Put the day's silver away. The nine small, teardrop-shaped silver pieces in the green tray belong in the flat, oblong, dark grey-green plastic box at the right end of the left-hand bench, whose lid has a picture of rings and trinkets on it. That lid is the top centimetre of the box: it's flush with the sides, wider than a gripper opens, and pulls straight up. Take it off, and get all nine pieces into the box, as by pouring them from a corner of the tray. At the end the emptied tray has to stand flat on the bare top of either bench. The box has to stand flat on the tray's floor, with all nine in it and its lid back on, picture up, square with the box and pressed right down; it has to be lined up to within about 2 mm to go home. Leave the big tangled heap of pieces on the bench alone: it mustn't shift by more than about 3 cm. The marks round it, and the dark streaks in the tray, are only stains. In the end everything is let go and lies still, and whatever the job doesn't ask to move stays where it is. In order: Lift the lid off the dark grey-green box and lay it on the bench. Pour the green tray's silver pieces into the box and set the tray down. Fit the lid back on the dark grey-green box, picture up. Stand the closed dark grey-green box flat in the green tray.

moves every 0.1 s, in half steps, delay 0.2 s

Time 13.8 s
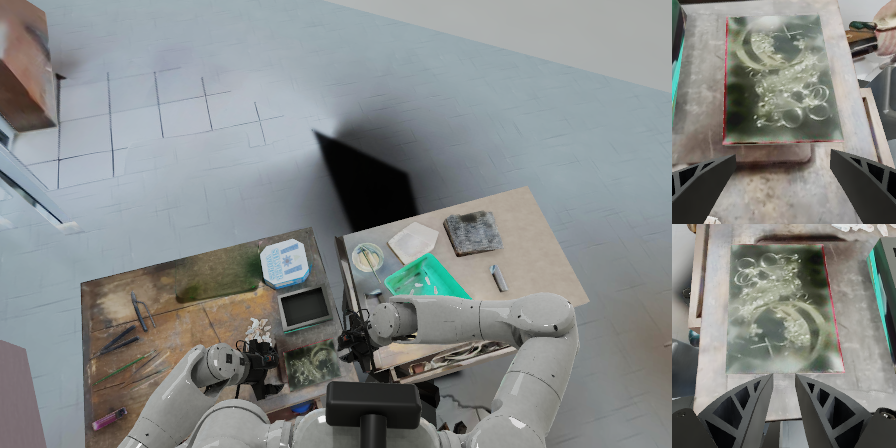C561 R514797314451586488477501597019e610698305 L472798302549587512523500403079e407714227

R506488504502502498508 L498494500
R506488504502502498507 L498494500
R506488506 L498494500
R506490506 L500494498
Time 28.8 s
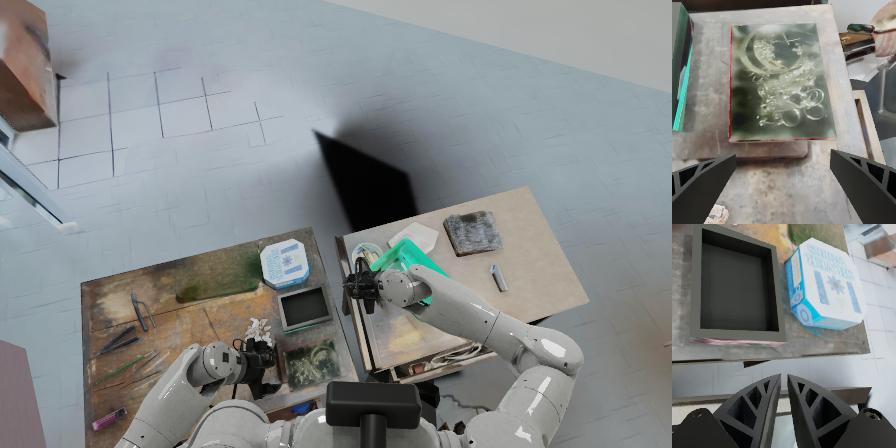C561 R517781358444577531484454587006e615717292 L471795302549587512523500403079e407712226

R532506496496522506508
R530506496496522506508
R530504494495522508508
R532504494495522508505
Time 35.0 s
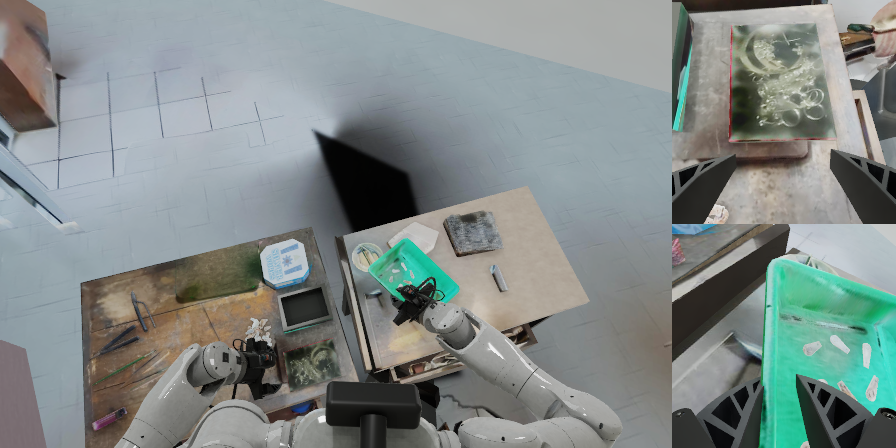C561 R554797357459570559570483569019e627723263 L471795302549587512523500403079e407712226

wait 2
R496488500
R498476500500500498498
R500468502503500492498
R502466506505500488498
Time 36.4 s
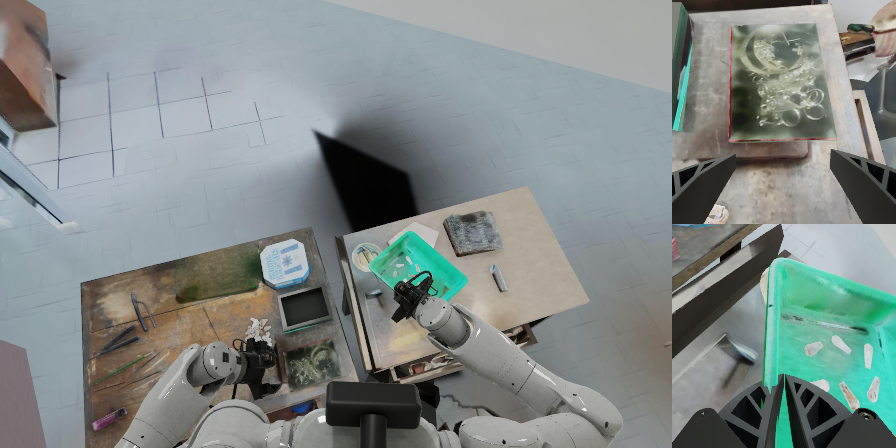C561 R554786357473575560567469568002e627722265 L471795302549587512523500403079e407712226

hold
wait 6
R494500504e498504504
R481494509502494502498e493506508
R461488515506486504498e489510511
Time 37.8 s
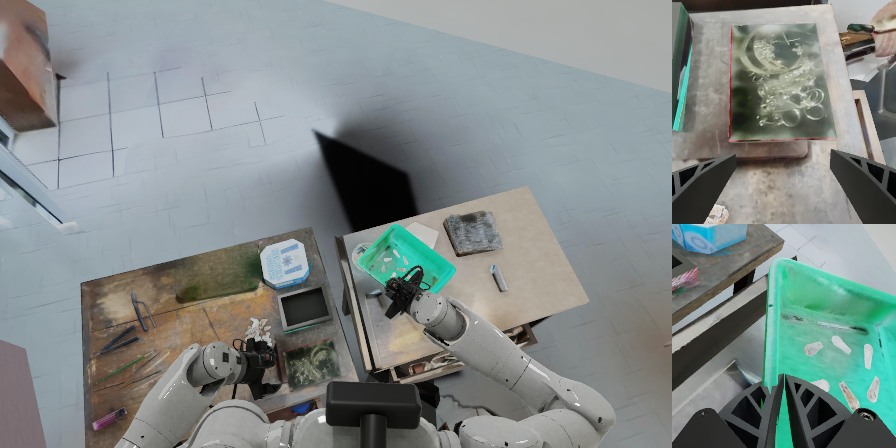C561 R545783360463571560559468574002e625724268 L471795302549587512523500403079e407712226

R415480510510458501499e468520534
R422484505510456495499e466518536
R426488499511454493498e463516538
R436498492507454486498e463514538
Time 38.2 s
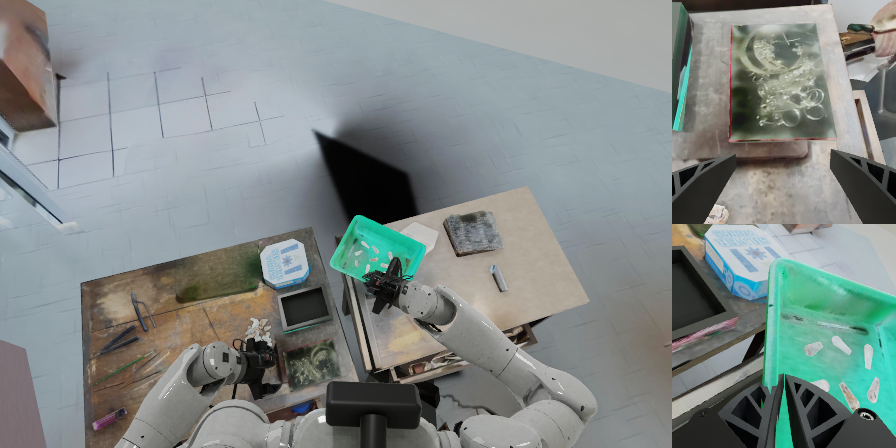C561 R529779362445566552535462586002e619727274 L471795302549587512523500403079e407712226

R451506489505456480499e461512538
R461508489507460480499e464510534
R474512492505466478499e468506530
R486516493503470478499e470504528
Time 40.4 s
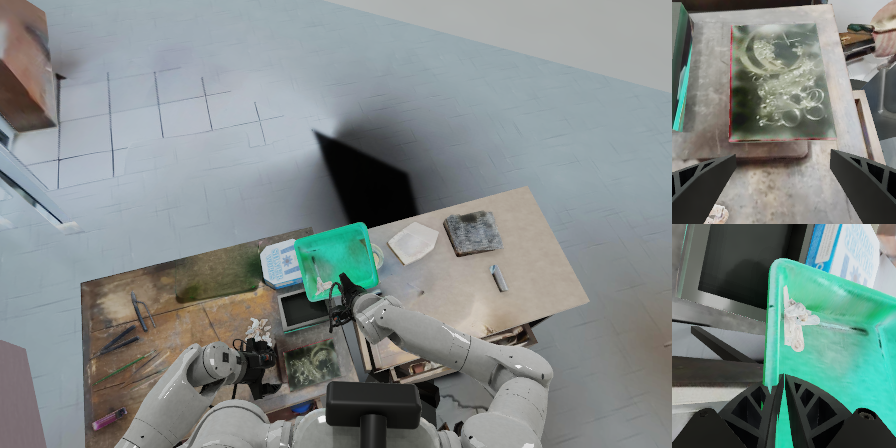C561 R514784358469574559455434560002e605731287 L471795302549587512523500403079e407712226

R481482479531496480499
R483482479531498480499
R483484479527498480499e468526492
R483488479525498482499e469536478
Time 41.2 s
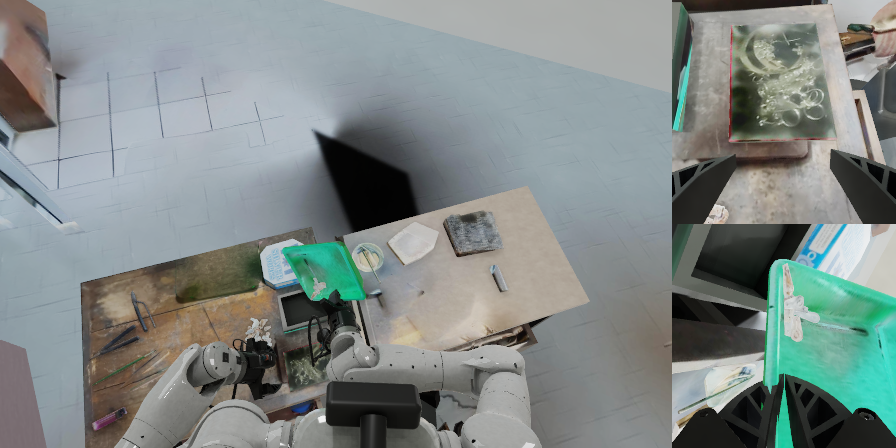C561 R510777352487549586435430529002e595736288 L471795302549587512523500403079e407712226

R497502488511502491499
R495500492511500493499
R493498491511500493499e486526463
R495502488509500493499e487532451
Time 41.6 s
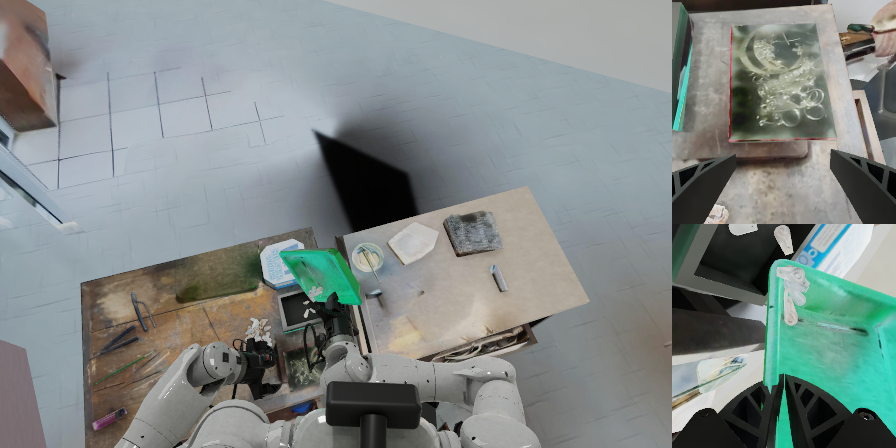C561 R509776350490541591430432522002e592741283 L471795302549587512523500403079e407712226

R497504488508502497499
R498500494508502497499
R496502494506500494499
R495502492509500493499e487522457
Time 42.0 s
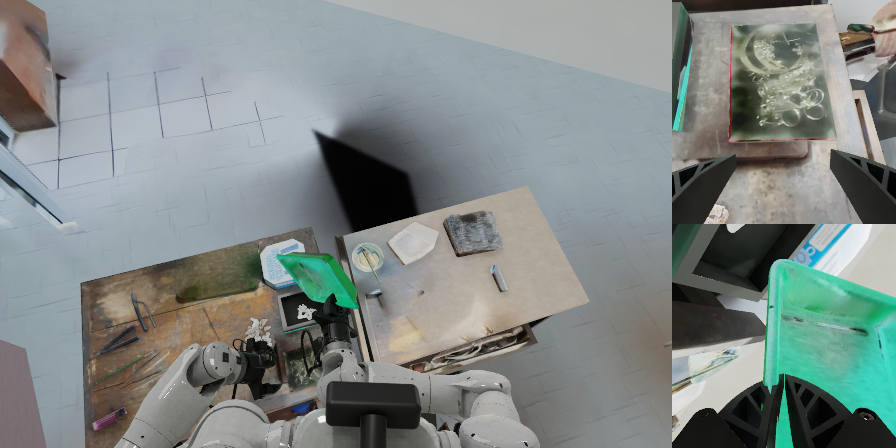C561 R508775349492534594427434517002e589745277 L471795302549587512523500403079e407712226

R495502490511500493499e485526447
R499506488506502496499
R498500494508502495499
R496500494508500495499
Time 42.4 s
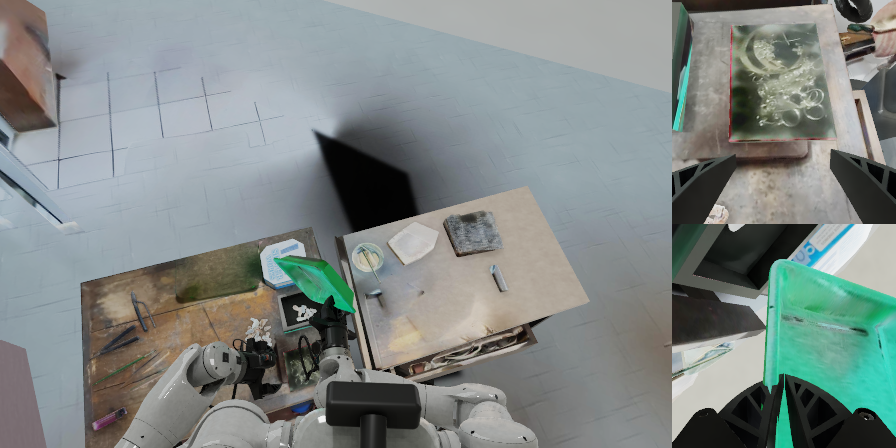C561 R507775347493528596423437512002e587749271 L471795302549587512523500403079e407712226

R495504490508500495499e486514465
R495502490508500495499e486514465
R499506492
hold
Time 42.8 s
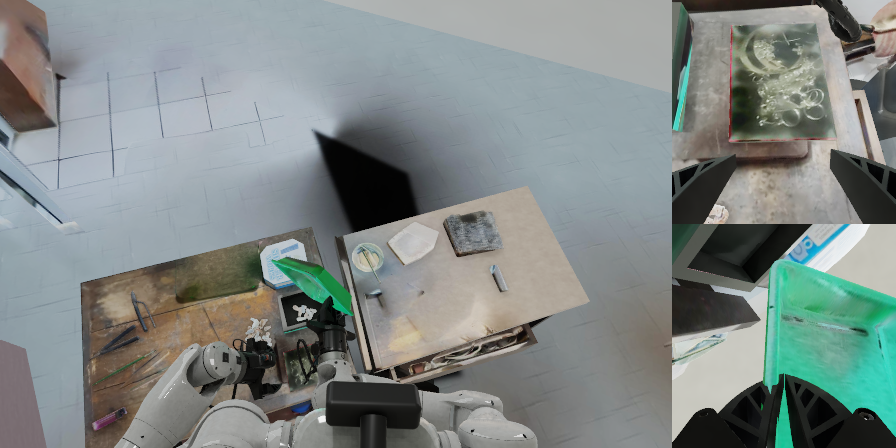C561 R506774346494521598421440508002e585750268 L471795302549587512523500403079e407712226

hold
hold
R512498503489500507499
R522494505477500515499
R529486510475500518499
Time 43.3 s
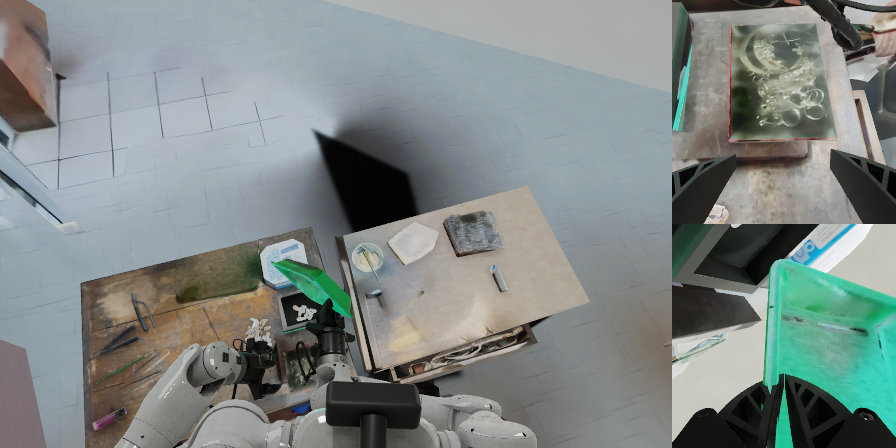C561 R506775345494522597421439509002e585751266 L471795302549587512523500403079e407712226

R527482510475500518499
R527484510475502518499e533492492
R527484510475502518499e531492490
R530488508473500518499
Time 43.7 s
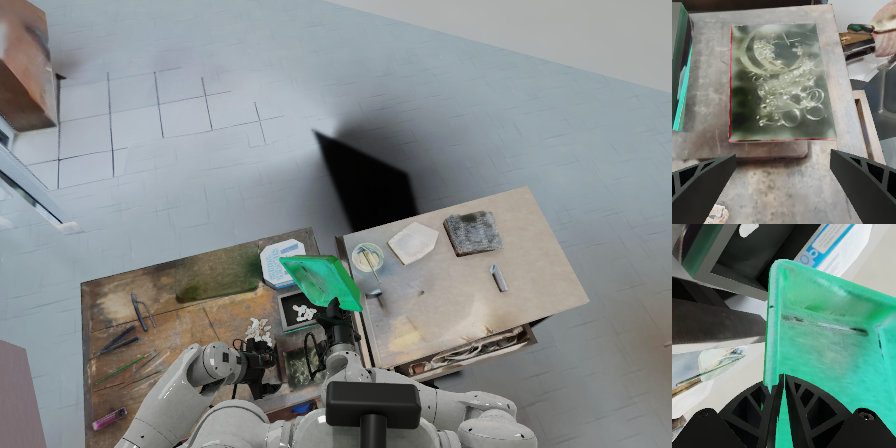C561 R510774346490540591429433521002e592748267 L471795302549587512523500403079e407712226

R529484510475500518499
R529482512477502518499
R529482510477502518499
R529484510475502518499
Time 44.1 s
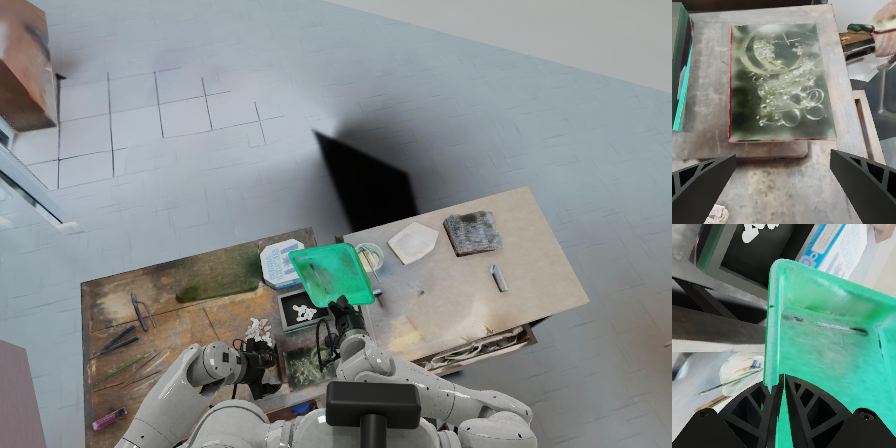C561 R515772347484556581438430536002e598746267 L471795302549587512523500403079e407712226

R529484512475500518499
R531482514475500518499
R531482514477502516499
R521486511487502509499
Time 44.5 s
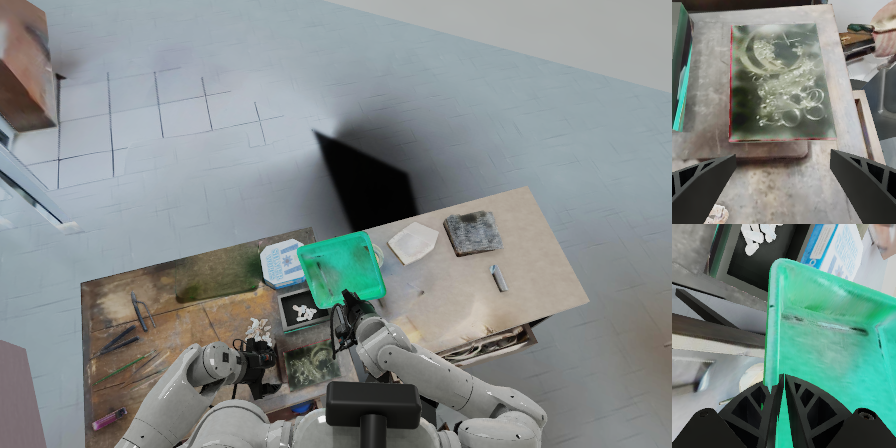C561 R520771348475569568448431550002e603743267 L471795302549587512523500403079e407712226

R518490507489502509499
R518492503483500513499
R522490507483502511499
R522492507485502509499
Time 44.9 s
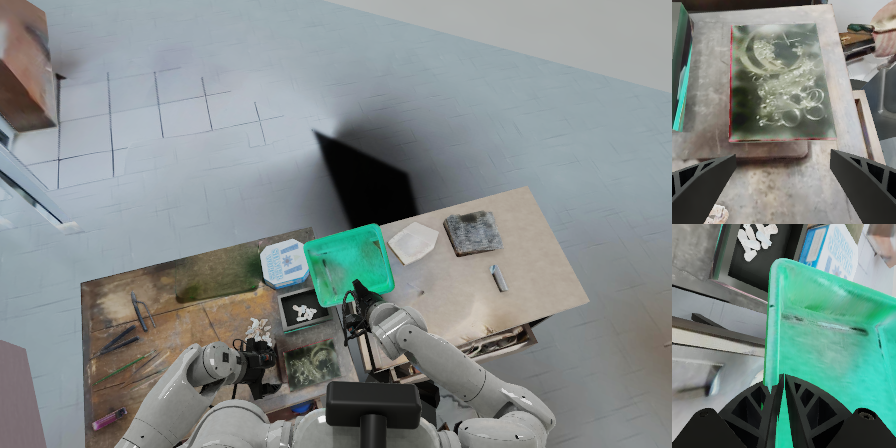C561 R523769349468574559454434559002e606742268 L471795302549587512523500403079e407712226

R518492507485500509499e519482511
R520494507487502509499e521480513
R517494509489502507499
R516494507489502507499
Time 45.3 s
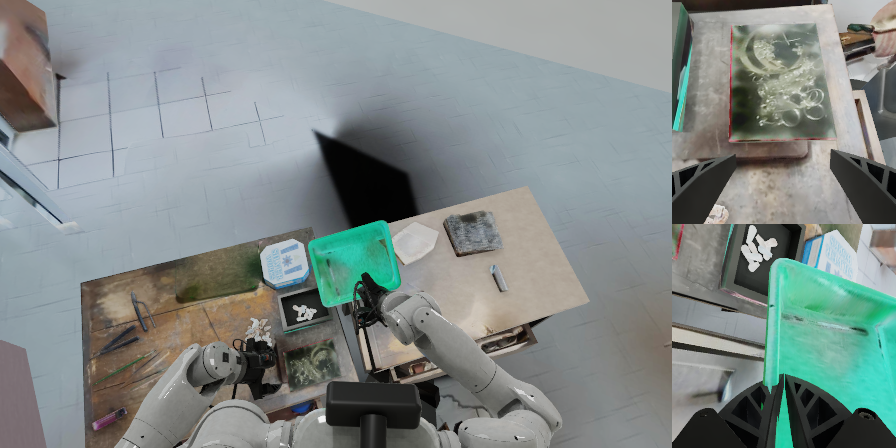C561 R526767349462578550459438567002e608740269 L471795302549587512523500403079e407712226

R514494507492500505499
R514494505492500505499
R512496505492500505499e515484511
R512496505492502505499e517480513
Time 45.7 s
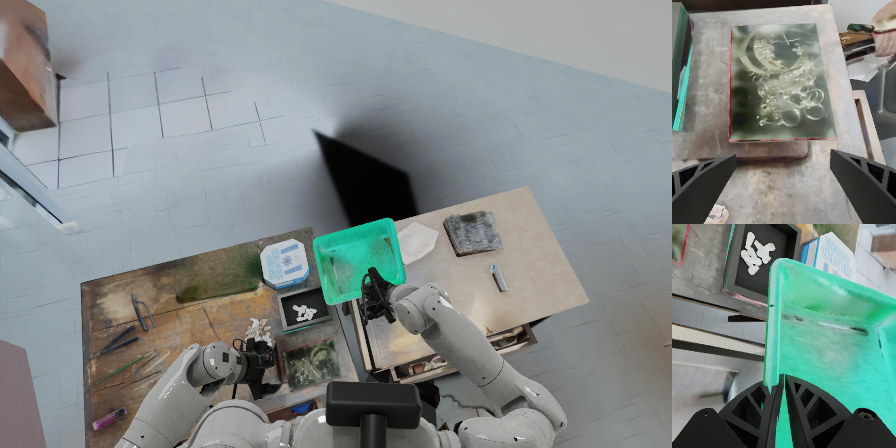C561 R529766350458580544463441572002e610738270 L471795302549587512523500403079e407712226

R512496505492502503499
R508498503
R508496505496500504499
R508496503494500506499
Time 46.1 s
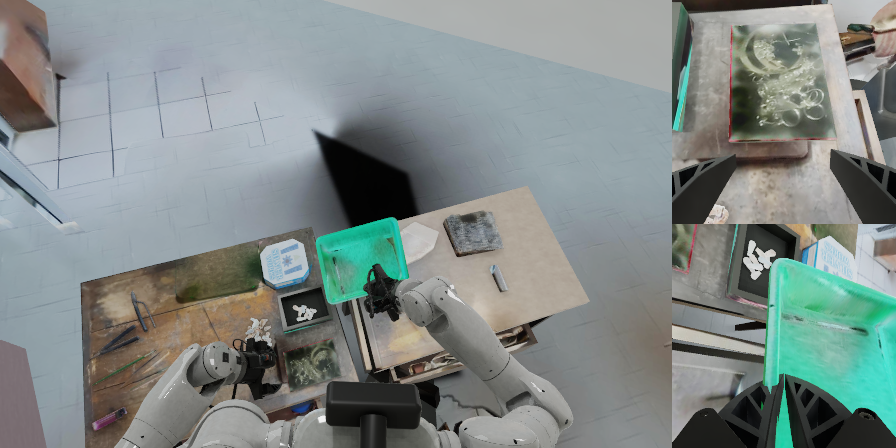C561 R530766350456581539465444575002e612736272 L471795302549587512523500403079e407712226

R512496505492500505499e515482509
R512496503492500505499e519478511
R514496505494502504499
R510498503492500503499
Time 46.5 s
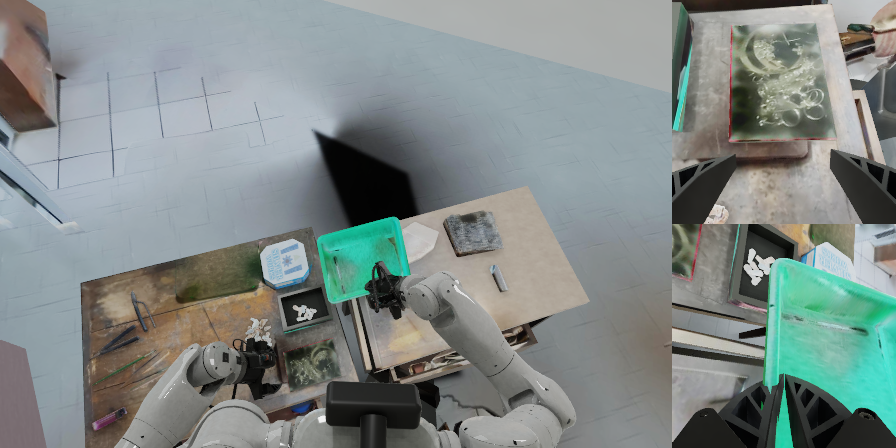C561 R531765351452580535467447578002e613734272 L471795302549587512523500403079e407712226

R510496503494500504499
R506496504
Re508490505
Re508490505
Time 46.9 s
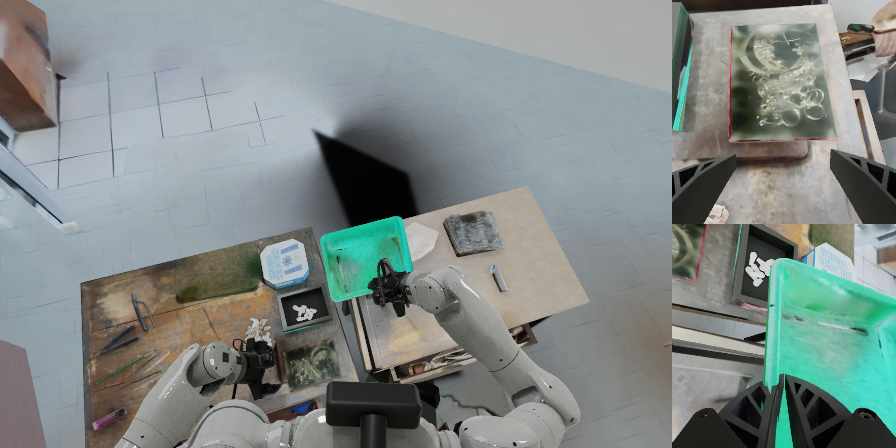C561 R533765351450581531468449580002e615732273 L471795302549587512523500403079e407712226

hold
hold
hold
hold
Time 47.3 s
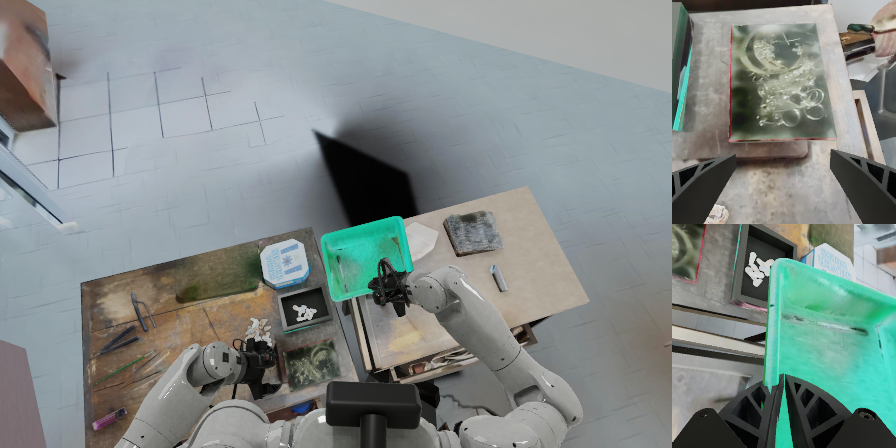C561 R533765351450581531469449580002e616731273 L471795302549587512523500403079e407712226

hold
R510512497496500500499e504498494
R533542484488496501499e517494479
R566576466480494503499e533488456
R598598450474494504499e544480439
R617600436473496508499e551470431
R625590430473500512499e551458429
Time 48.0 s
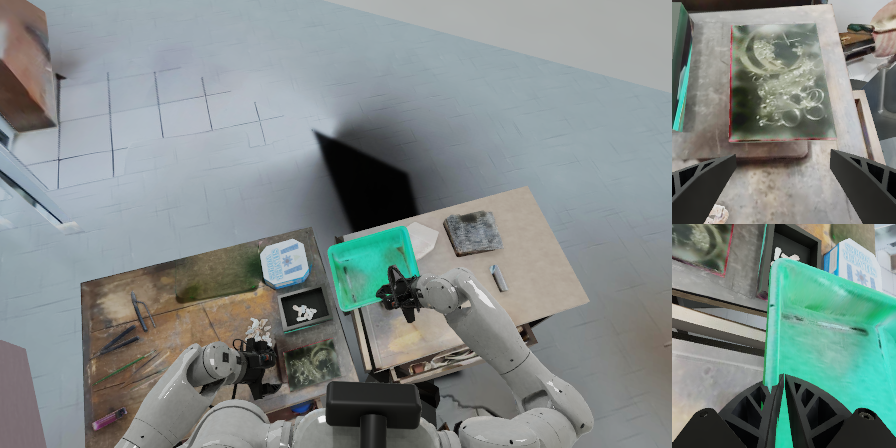C561 R541775346447582521466457584002e620729268 L471795302549587512523500403079e407712226

R625570430477502515499e546452439
R614546441483504515499e539452451
R591528456489506511499e528458464
R558514474494504506499e517474479
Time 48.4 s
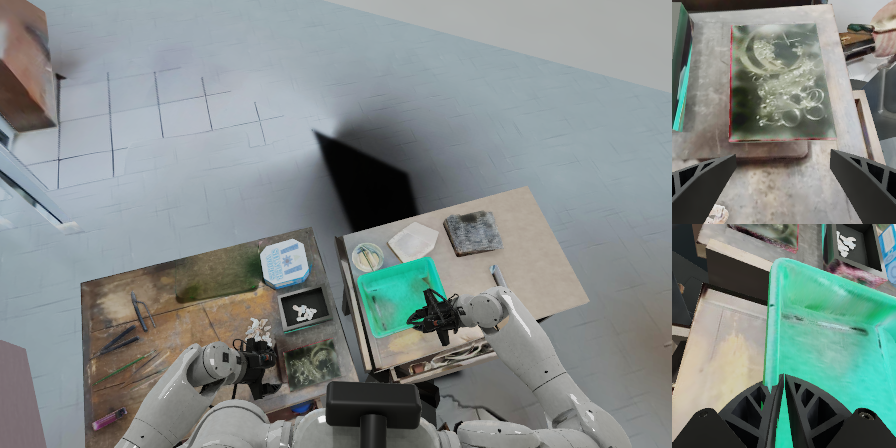C561 R564790332437578506468468589002e629722256 L471795302549587512523500403079e407712226

R525506488e507490490
R506500496
hold
hold
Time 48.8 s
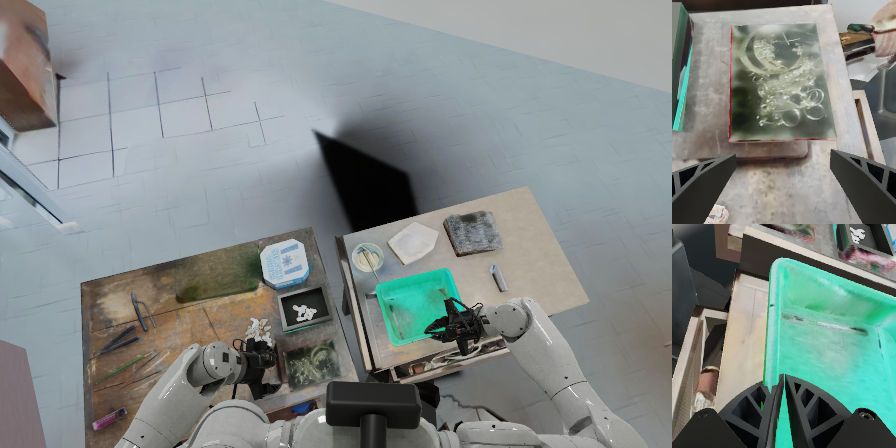C561 R574793328434575505472470591002e632717252 L471795302549587512523500403079e407712226

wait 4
R500512500
R500522500
R496528502502500500499
R496526504
R496526502
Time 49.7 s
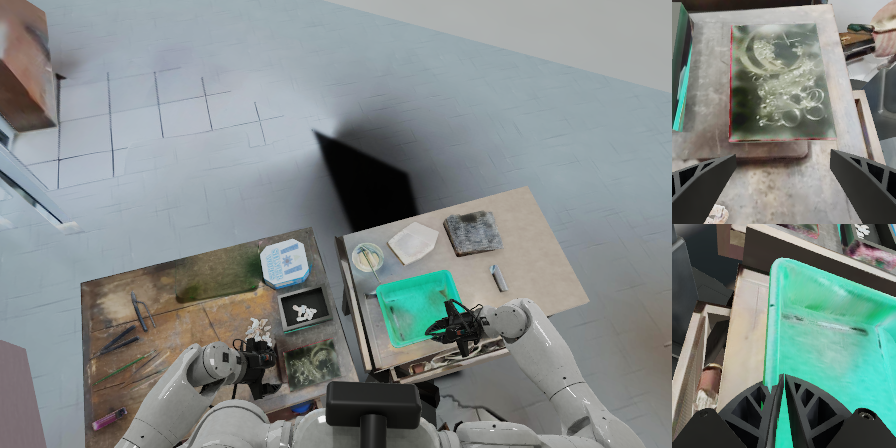C561 R574795327435575504471470591002e632718252 L471795302549587512523500403079e407712226

R496526502
R496526502
R498526502502500500499
R498520504
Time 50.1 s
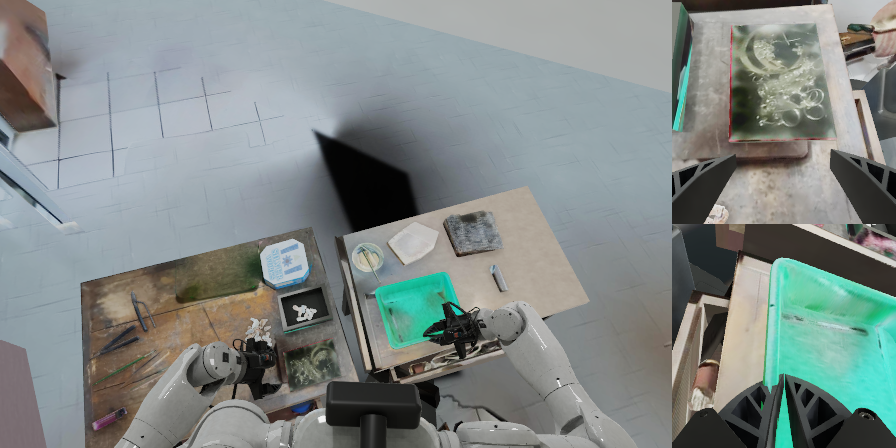C561 R574801328435575505471469591002e630721252 L471795302549587512523500403079e407712226

R496516502
R496510502502500500529
R496504502502500500529
R498502498500500500520
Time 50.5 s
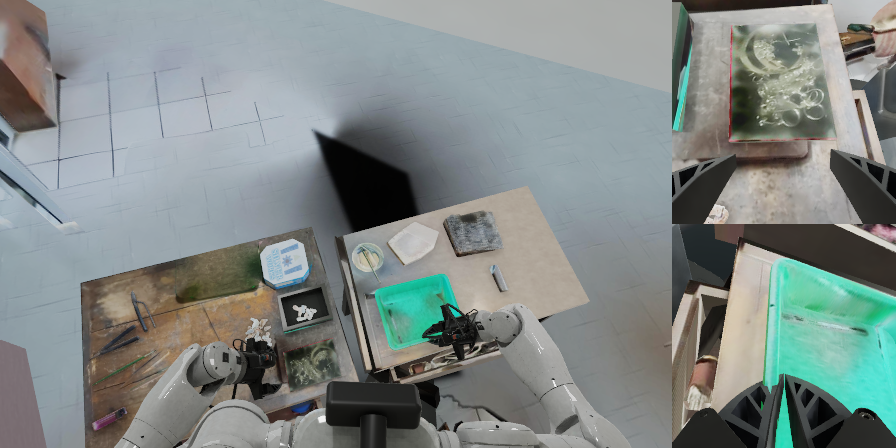C561 R574804328435575506471469591006e629723253 L471795302549587512523500403079e407712226

hold
hold
hold
hold
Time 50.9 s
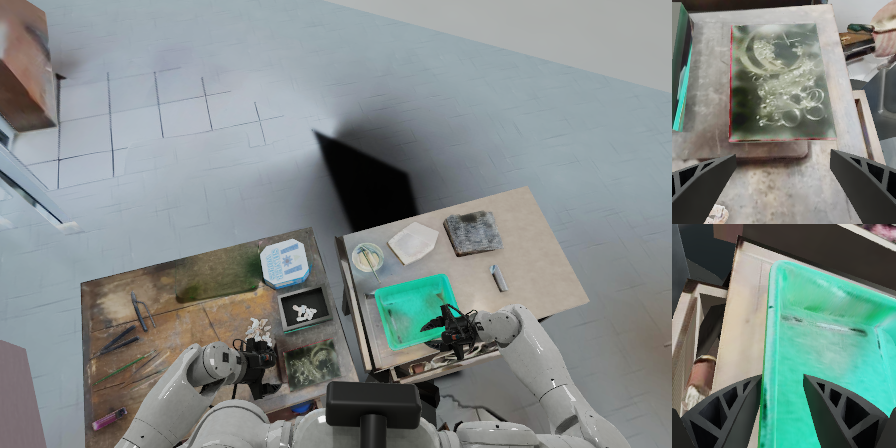C561 R574804328435575506472468590030e629723252 L471795302549587512523500403079e407712226

R498490496500500500506
R500478494500500500506
R504472494
R504472494
R505474492
R505472492
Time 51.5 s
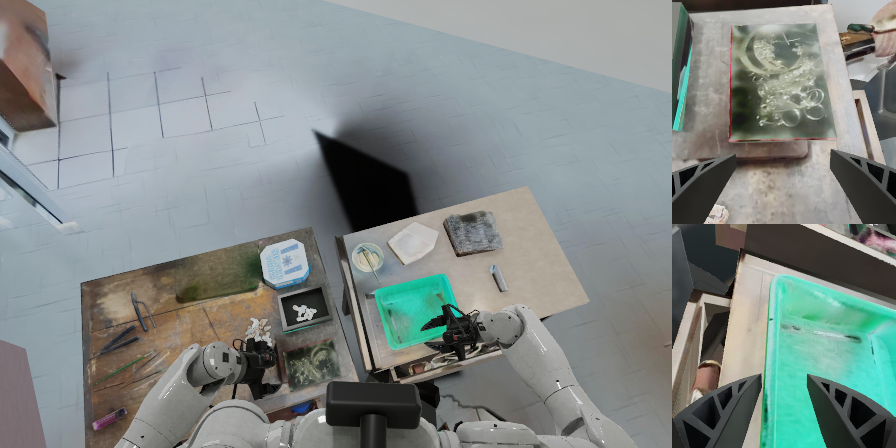C561 R574800327434575506472468590035e631720251 L471795302549587512523500403079e407712226

R505472492
R505472492
R505474492
R505472492
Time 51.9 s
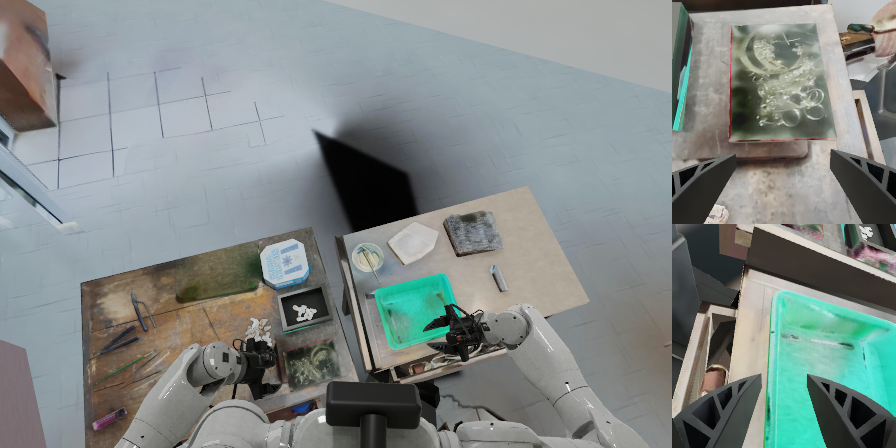C561 R574795325434575506472468590035e633715250 L471795302549587512523500403079e407712226

R503472492
R505472492
R505472492
R504472494
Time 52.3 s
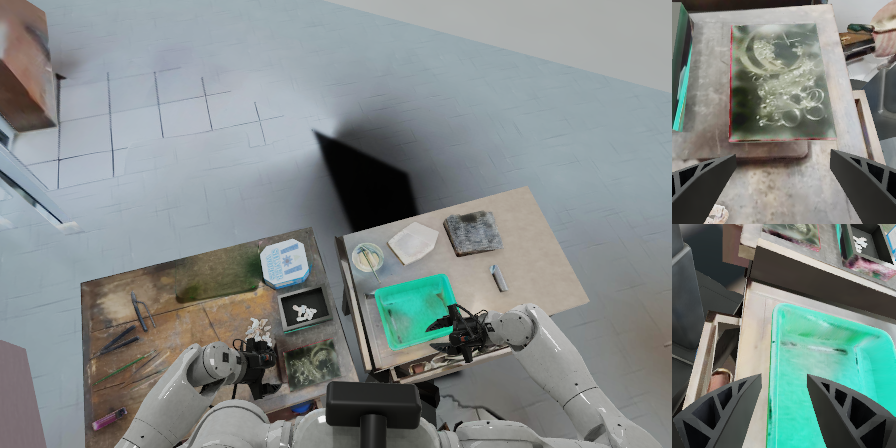C561 R575789323434575506472468590035e636710248 L471795302549587512523500403079e407712226

R505474492
R505474492
R504484496
R502494500
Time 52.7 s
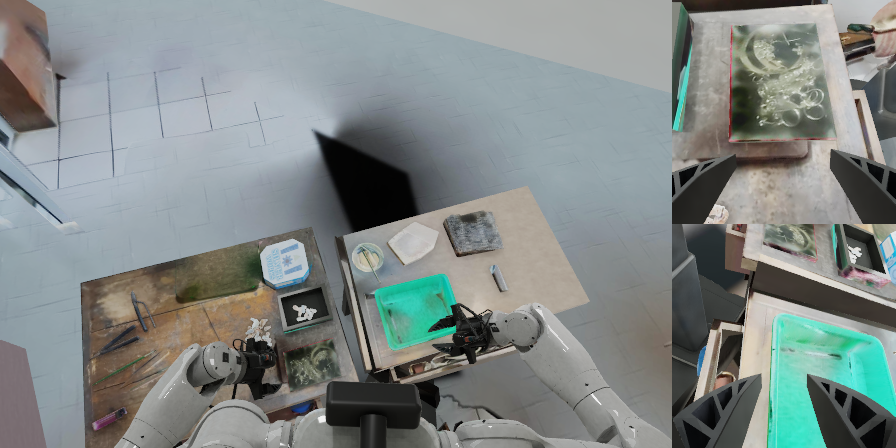C561 R575784322434575506472468590035e638704248 L471795302549587512523500403079e407712226

hold
hold
R496502502498502500500e498504502
R482508503496506502500e496516504
R458518505492510505500e489532509
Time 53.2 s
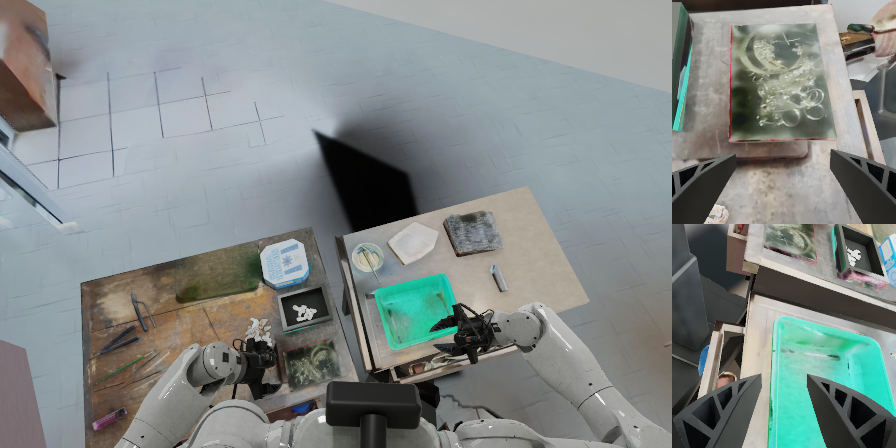C561 R576782321435575506472468591035e639702248 L471795302549587512523500403079e407712226

R431524507487514507500e485548517
R409526510485516507500e478558527
R387524509484512505500e471562538
R371520503482508503500e464562554
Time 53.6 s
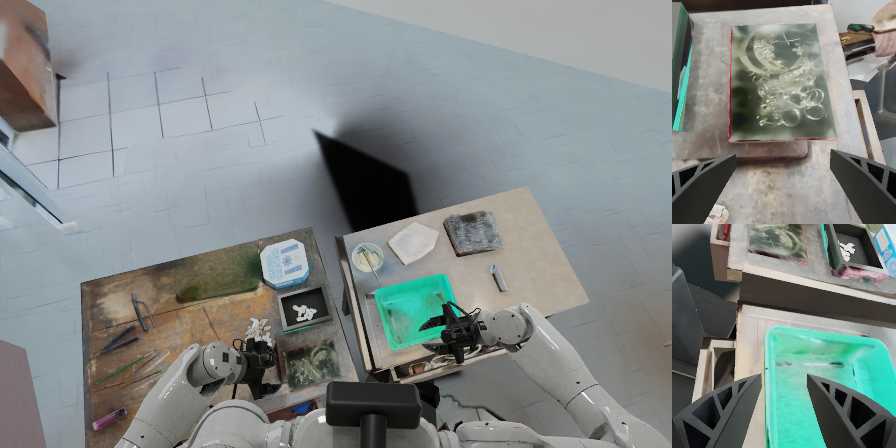C561 R567787323434575507481475595035e636709251 L471795302549587512523500403079e407712226

R362512497482504501500e458558565
R358506489484498497500e453550575
R363500481487492491500e448538585
R379498474489490487500e448526587
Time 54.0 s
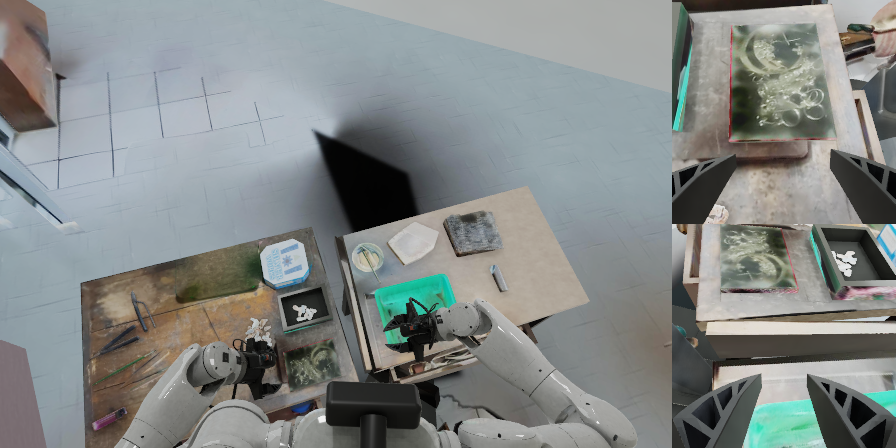C561 R542791323434575501488488599035e629720261 L471795302549587512523500403079e407712226

R398496469493488484500e448514583
R422498469495488482500e453504577
R442498474499488482500e460496565
R463498482501490486500e469494550
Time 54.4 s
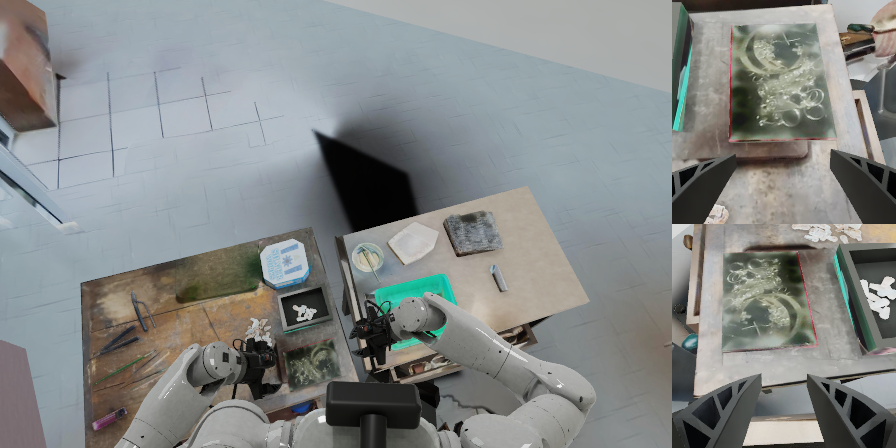C561 R520791318443582491483498598035e619725277 L471795302549587512523500403079e407712226

R479498489501494492500e482494529
R492500497e491498513
R496500500
hold
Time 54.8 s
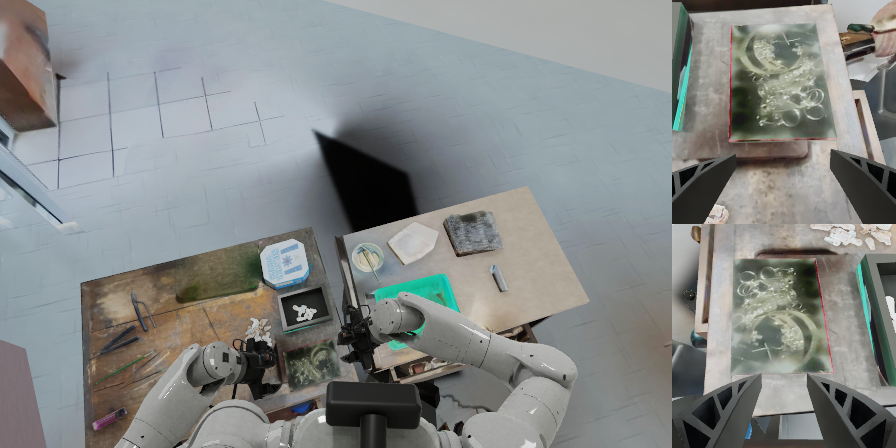C561 R514791314451586488478500597035e614724286 L471795302549587512523500403079e407712226

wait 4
R500510500 L502506500
R500522500 L504514500
R500530498 L504518500
R500532496 L504516502
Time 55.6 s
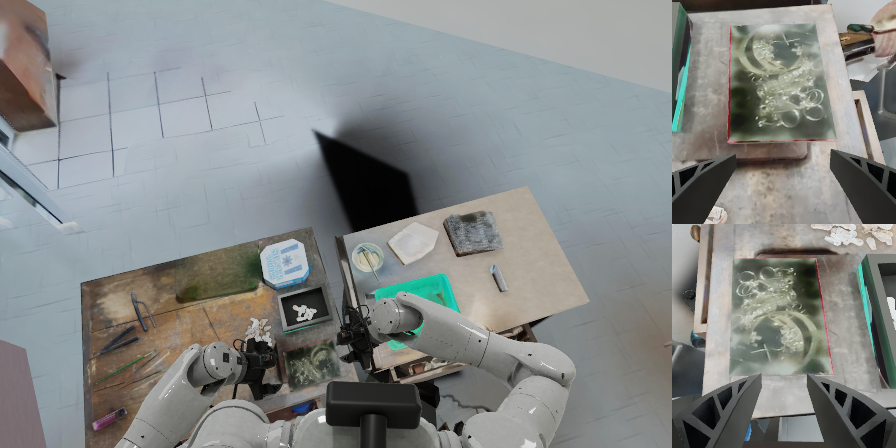C561 R513792315451587488477500597035e613724286 L471795302549587511523500403079e407712227

R498530496 L506516502
R498530496 L506518502
R496528498500498500489 L508522503
R494528498500500500489 L508524505
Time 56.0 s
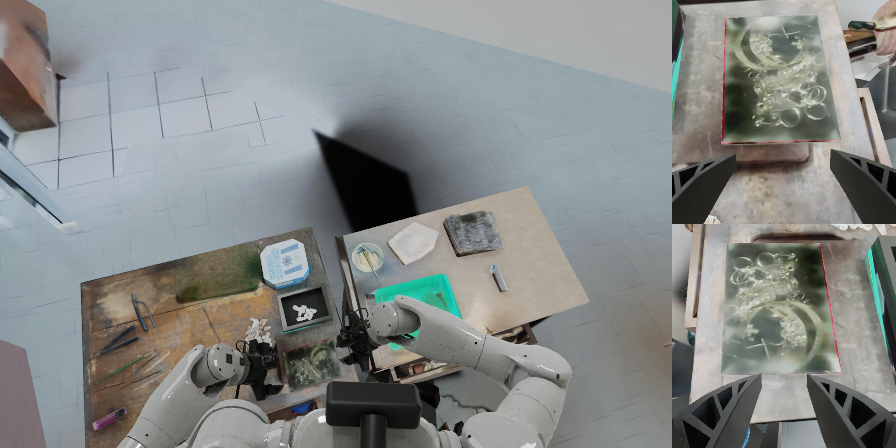C561 R513798314451587488477500597035e612726286 L472799302549587511523500403079e407714228

R490528497500500500481 L510526505
R490530493500500500487 L510526505
R494518496500500500493 L506516502
R492506493 L506504504
